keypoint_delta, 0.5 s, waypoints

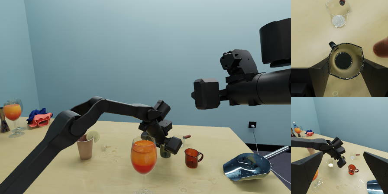R 167 77 407, -35 23 91, 93 0 36, 86. L 89 371 642, 40 82 40, 71 -1 -70, 48. Camera 413, 0 20 98, 100 0 0

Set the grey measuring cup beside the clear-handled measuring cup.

R500500500504500502496500498 L500507501496500503506501494
